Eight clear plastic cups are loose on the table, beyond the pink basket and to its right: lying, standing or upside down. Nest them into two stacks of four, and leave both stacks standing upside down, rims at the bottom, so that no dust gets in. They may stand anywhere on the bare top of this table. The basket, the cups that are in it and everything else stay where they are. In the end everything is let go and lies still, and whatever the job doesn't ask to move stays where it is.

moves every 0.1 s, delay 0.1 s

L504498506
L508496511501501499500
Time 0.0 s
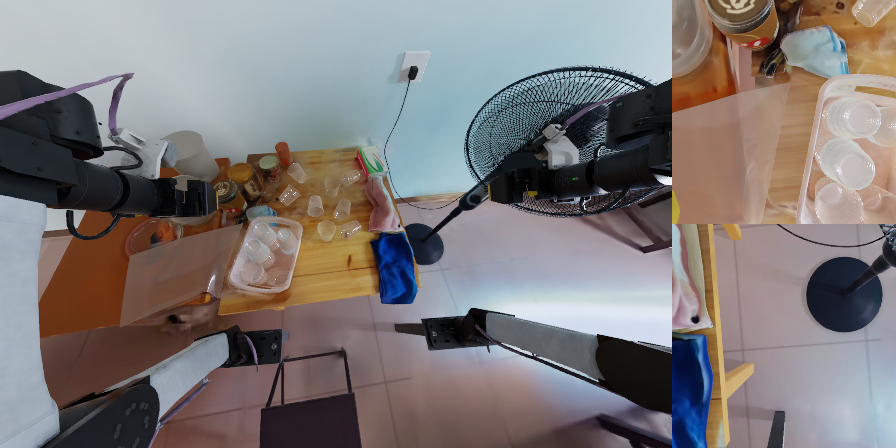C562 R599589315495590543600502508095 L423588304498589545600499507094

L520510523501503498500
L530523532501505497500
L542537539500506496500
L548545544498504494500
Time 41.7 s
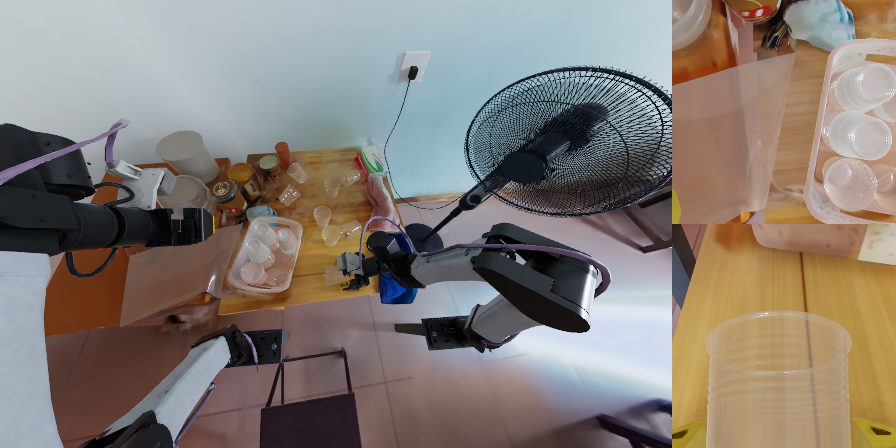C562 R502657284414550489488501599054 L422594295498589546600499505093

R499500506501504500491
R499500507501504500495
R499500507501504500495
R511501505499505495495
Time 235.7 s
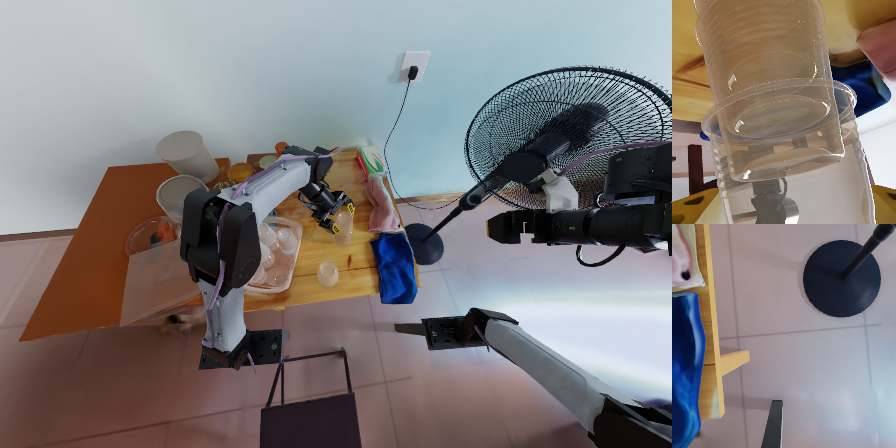C562 R599597298497589545600500506094 L509634317562573472557483581054

L501514498
L500515498
L500516498
L500516497
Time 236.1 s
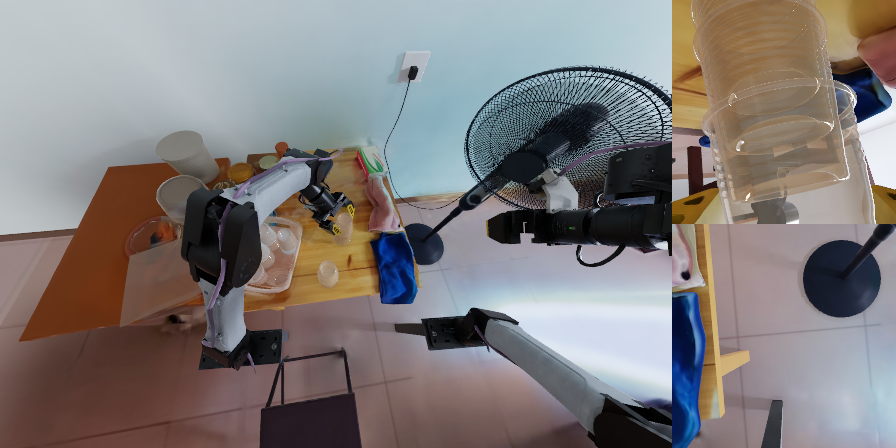C562 R599597298497589545600500506094 L509636317562573472557483581054

L500516497
L500516497
L500515497
L501516497
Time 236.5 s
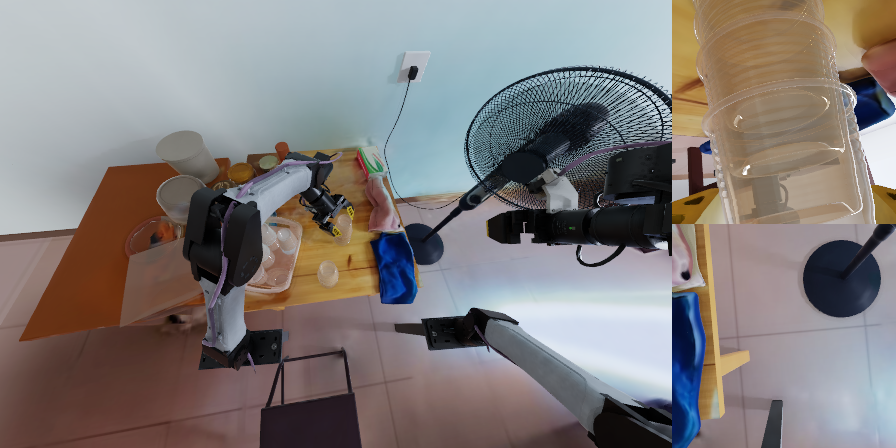C562 R599597298497589545600500506094 L509639317562573472557483581054

L500516497
L500517496
L500518496
L500520496
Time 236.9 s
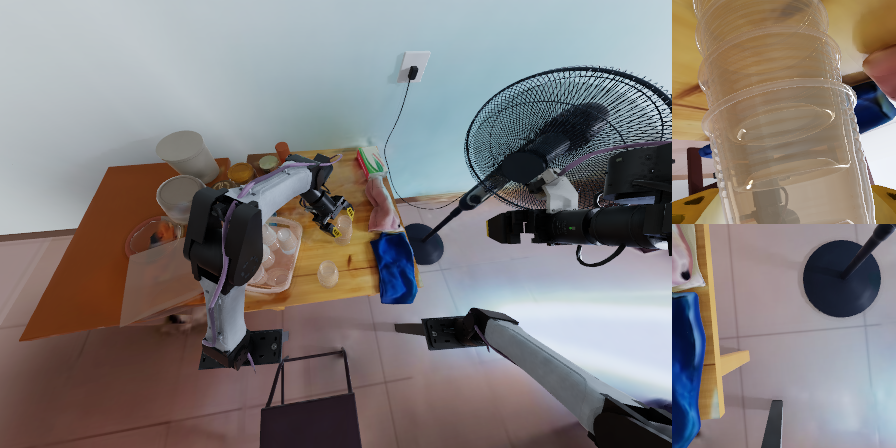C562 R599597298497589545600500506094 L510640317562573472557482581054

L500500500500500500500
hold
hold
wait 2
L500501499500500500520
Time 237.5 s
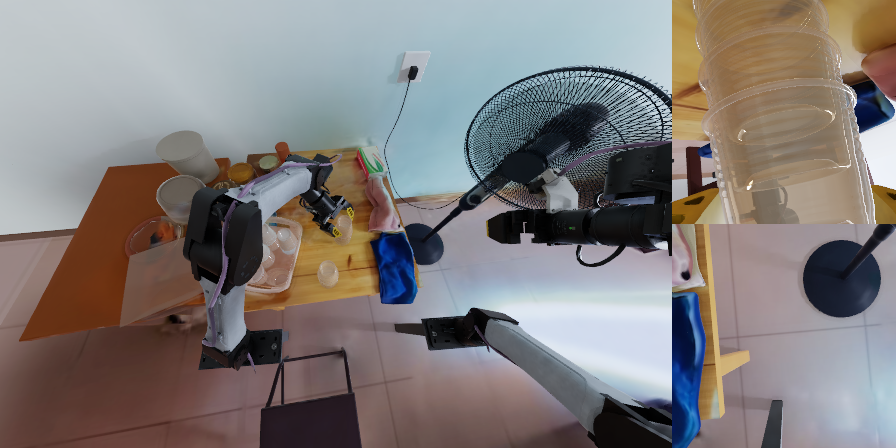C562 R599597298497589545600500506094 L510640318563573472556482581054

L499501498499500501520
L496487498500500500512
L494472498
L489454502506502500500
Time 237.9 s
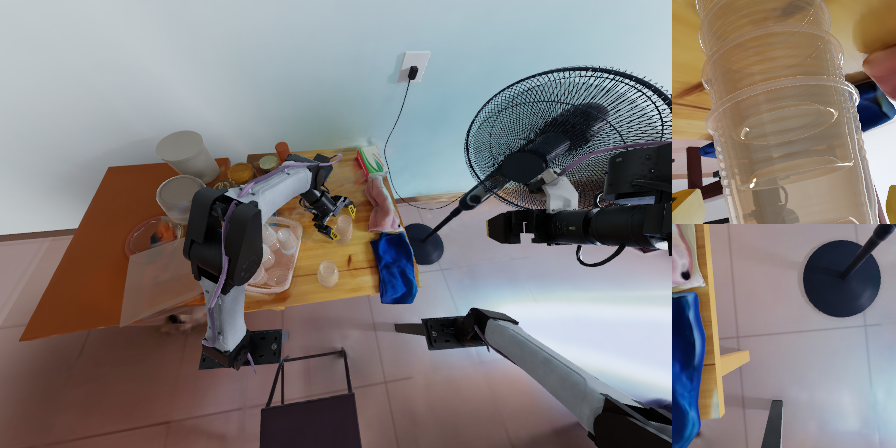C562 R599597298497589545600500506094 L509639317562573472556483581073

L484440505513504500500
L463440497522508500500
L444443488528510501500
L430454481534514504500
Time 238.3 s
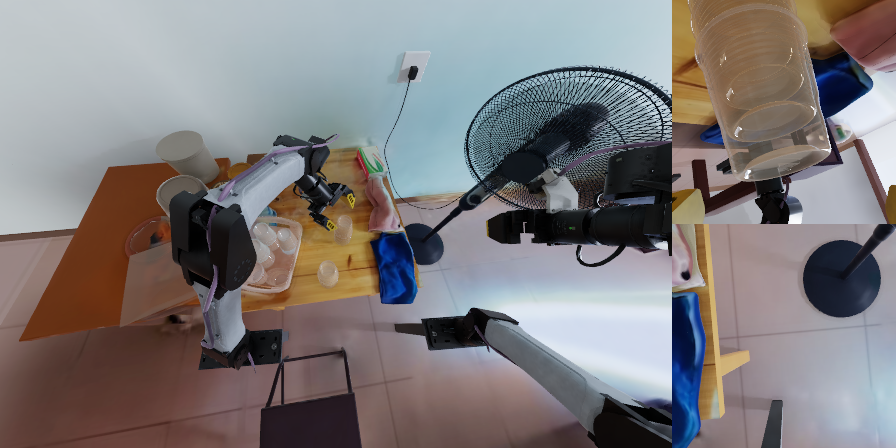C562 R599597298497589545600500506094 L505625319562576479559473576073

L426467480538516507500
L428477481540520512500
L430482482541522515500
L431482483540524519508
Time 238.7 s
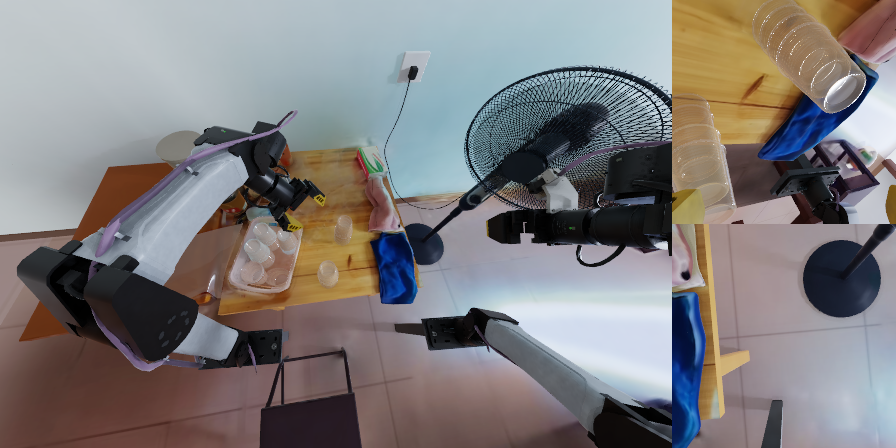C562 R599597298497589545600500506094 L482613313555583500570454555073

L430482481539524522508
L430481481536524526509
L429481480534523529505
L428480480529520532508
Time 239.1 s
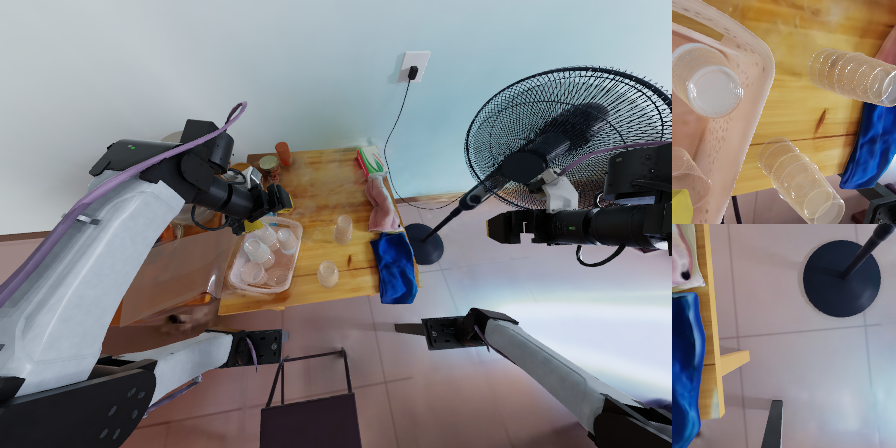C562 R599597298497589545600500506094 L461605307540589523586455523085

L426481479525516534505
L428477480520511533506
L431475482517507532500
L443481483510503525500
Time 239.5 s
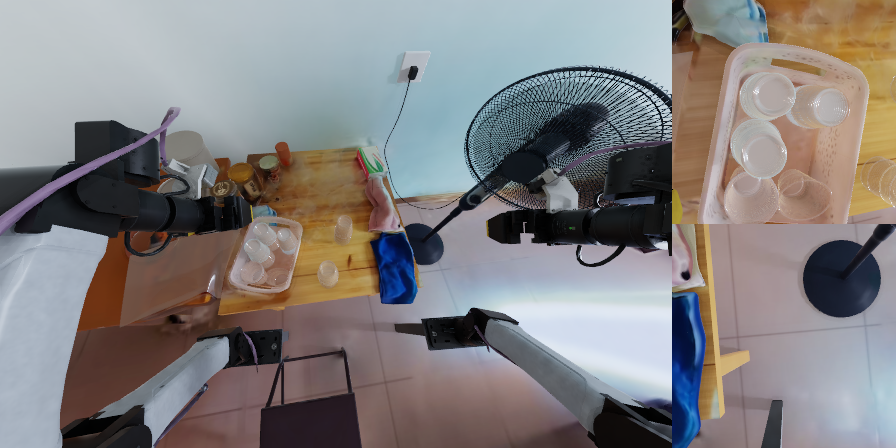C562 R599597298497589545600500506094 L438598300516589542598479506093

L453484486506501520500
L469490489503501513500
L478495491501500509500
L489496494502501506500
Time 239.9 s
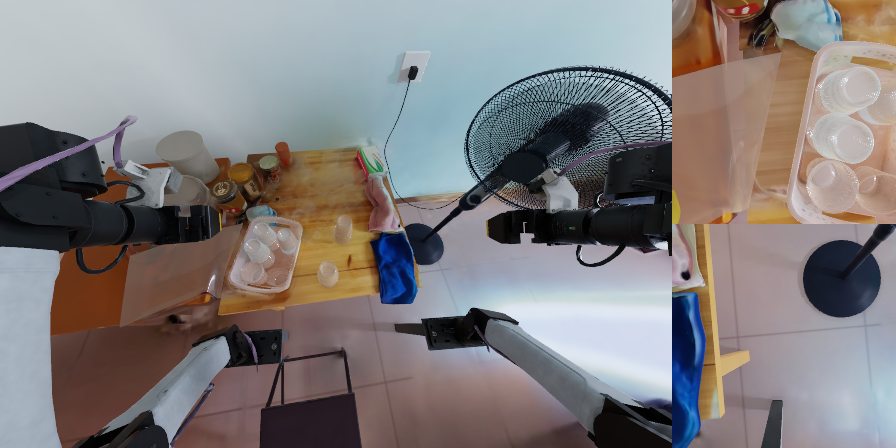C562 R599597298497589545600500506094 L424595295501589545600495508094

L494495497503502504500
L496494500504502503500
L497493500504501503500
L498493501504501503500
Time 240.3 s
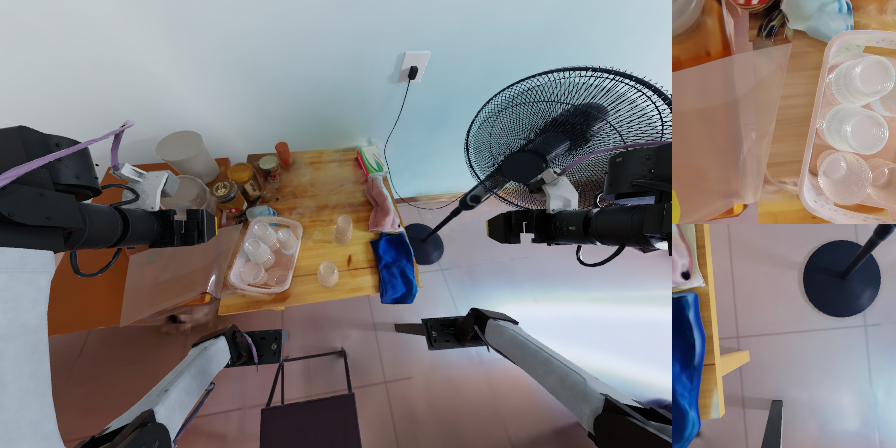C562 R599597298497589545600500506094 L422595294499590543600497507094

L498493501504501503500
L498493502505501503500
L498493502505501503500
L498493502505501503500
L498493502505501503500
L498493502505501503500
L498493503505501503500
L498493503505501502500
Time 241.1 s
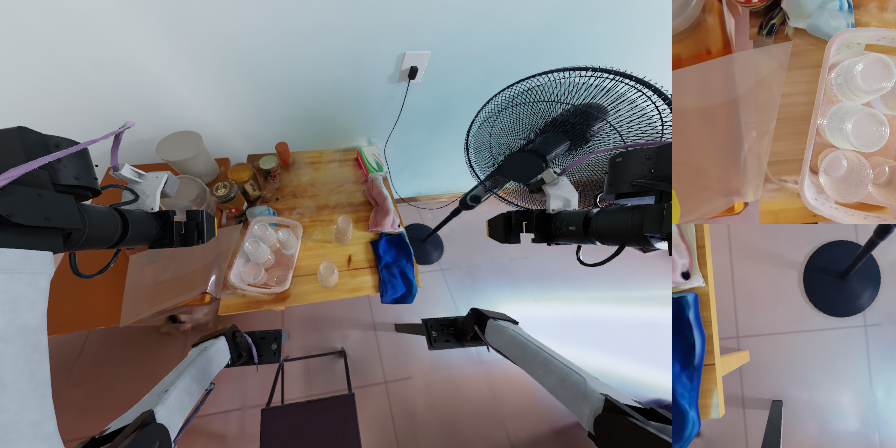C562 R599597298497589545600500506094 L422595293499590543600498507094

L498495503504501502500
L498496504503500501500
L498496504503500501500
L497496504503500501500
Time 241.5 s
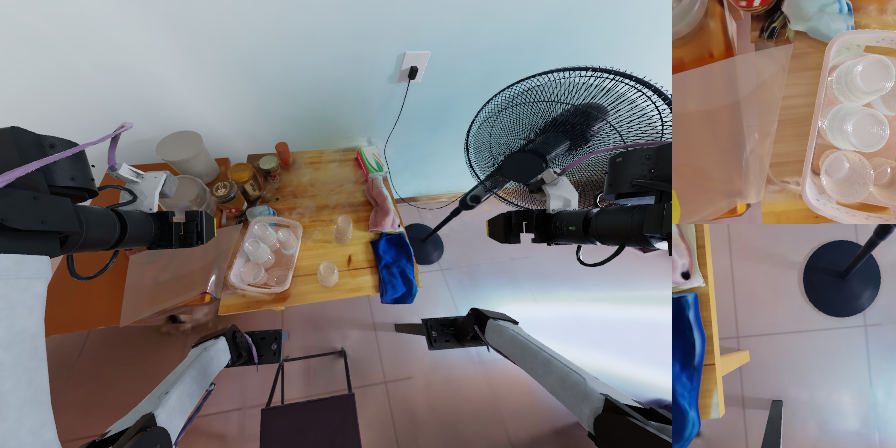C562 R599597298497589545600500506094 L422595293498590544600499506094

L498496504503500501500
L498496504503500501500
L498496504503500501500
L498496504503500501500
L498496504503500501500
L498497504503500501500
L498497503
L499498501
hold
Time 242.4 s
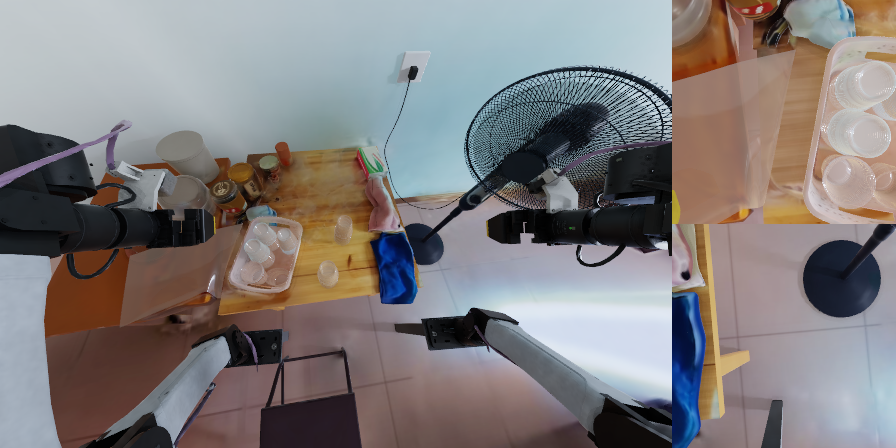C562 R599597298497589545600500506094 L422594294498589546600499506094

hold
hold
hold
hold
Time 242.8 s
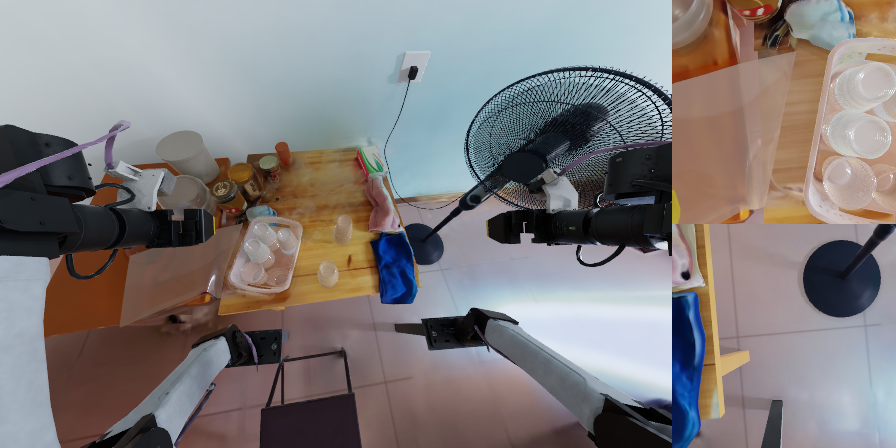C562 R599597298497589545600500506094 L422594294498589546600499506094

hold
hold
hold
hold
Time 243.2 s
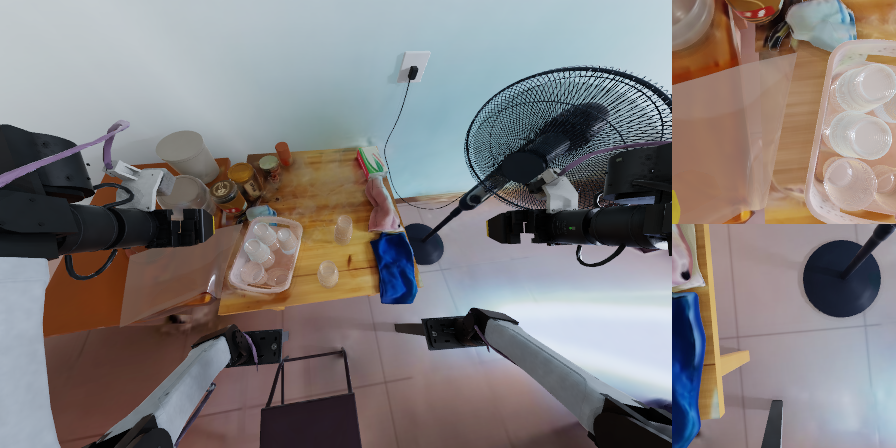C562 R599597298497589545600500506094 L422593294497588547600500506094

hold
hold
hold
hold
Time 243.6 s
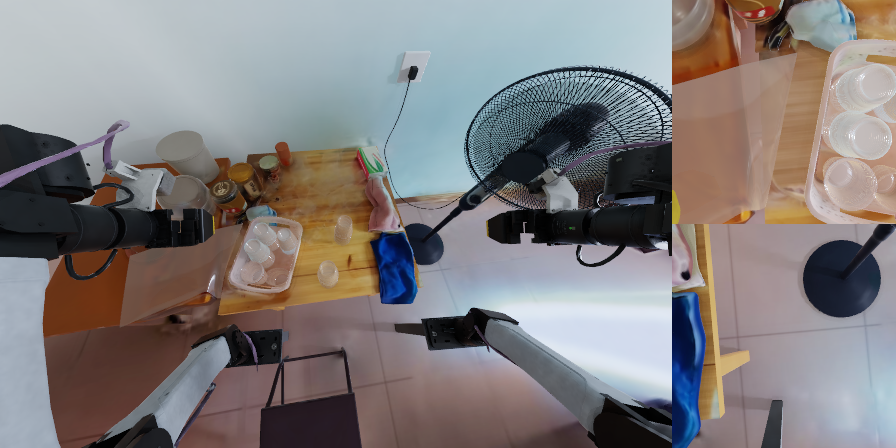C562 R599597298497589545600500506094 L422593294497588547600500506094

done
